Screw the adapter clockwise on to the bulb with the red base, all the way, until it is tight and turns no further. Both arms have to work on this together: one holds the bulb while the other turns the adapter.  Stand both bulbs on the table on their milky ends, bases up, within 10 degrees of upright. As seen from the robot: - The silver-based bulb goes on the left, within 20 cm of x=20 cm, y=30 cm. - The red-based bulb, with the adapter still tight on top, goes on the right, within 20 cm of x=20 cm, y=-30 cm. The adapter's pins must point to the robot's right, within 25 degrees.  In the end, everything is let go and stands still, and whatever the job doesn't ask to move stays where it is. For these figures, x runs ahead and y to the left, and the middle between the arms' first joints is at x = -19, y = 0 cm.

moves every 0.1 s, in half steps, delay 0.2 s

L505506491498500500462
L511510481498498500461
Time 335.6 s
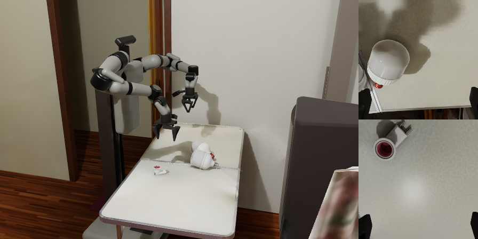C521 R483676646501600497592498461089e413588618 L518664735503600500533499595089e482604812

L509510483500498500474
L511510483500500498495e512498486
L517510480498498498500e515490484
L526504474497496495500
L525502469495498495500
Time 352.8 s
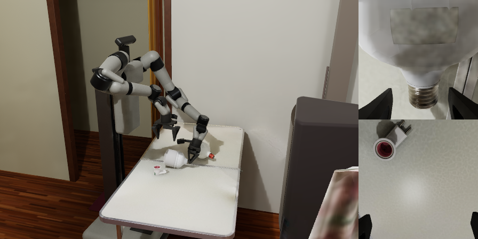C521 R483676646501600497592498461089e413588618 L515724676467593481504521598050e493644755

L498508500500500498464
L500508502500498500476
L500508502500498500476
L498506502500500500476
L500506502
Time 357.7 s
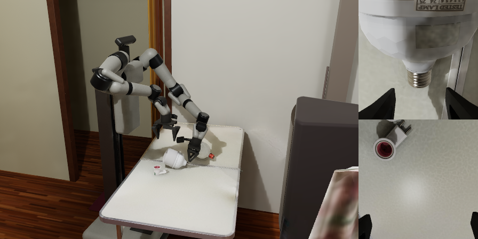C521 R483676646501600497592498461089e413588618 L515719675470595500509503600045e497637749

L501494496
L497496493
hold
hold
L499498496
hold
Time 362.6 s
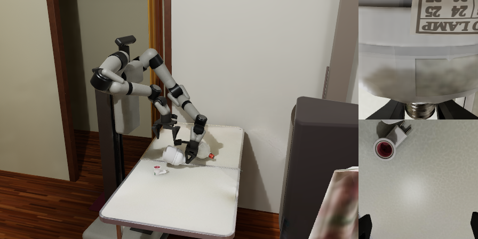C521 R483676646501600497592498461089e413588618 L511722674470596500510504599027e496637748

L502494502
hold
hold
hold
hold
hold
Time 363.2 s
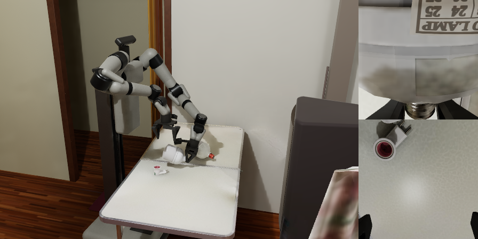C521 R483676646501600497592498461089e413588618 L511721674470596500510503599027e496637749

hold
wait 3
L500488500498500498490
L500476500497500495490
L504480501
L505482505499500496490
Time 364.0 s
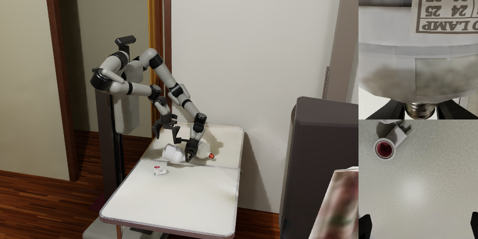C521 R483676646501600497592498461089e413588618 L511719674471596499511504599027e497636750

L503478505499500494490
L504470503499502492490
L506470503499502492490
L504470503497500493490
L503478505499500496490e510476514
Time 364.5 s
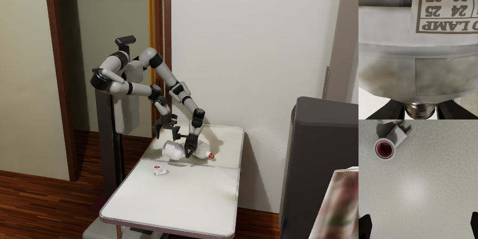C521 R483676646501600497592498461089e413588618 L512712674477597498512505599027e498634755

L505480507499500494490e510474514
L510474501495500491490
L510468501494500489490
L508470503495502491490
L508472503495502491490
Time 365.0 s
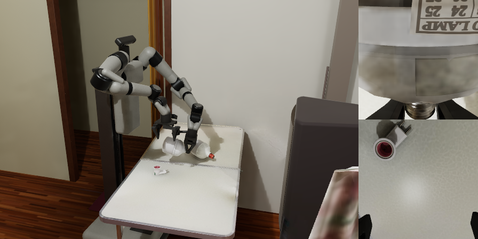C521 R483676646501600497592498461089e413588618 L512706676483598497513505599027e500629760

L510470503495500491490
L508470503496500489490
L506482503497500493490
L509482505495502491490
L511480508496502489490
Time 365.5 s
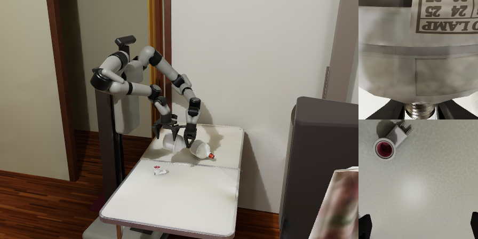C521 R483676646501600497592498461089e413588618 L513699677489599495514506599027e501625765

L515474506494502487490
L517472507494502487490
L515474508494502487490
L515474510496500487490
L515474510496500487490
